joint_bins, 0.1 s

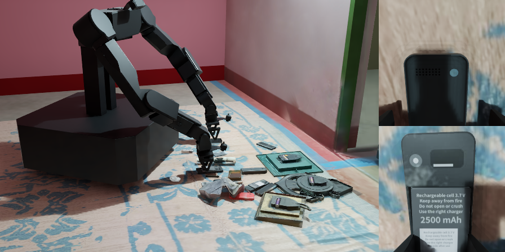R joints -34 -6 70 -32 -51 -10 47, 408 40 28, 6 15 -99, 48 -87 -10, 39. L joints 27 -44 -73 62 99 32 -25, 333 408 39, 12 7 -99, 43 -90 0, 71. Camera 952 -1662 883, -33 88 -34, 94 35 0

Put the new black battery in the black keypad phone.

128 128 128 128 128 128 128 86 128 128 128 128 128 128 128 183
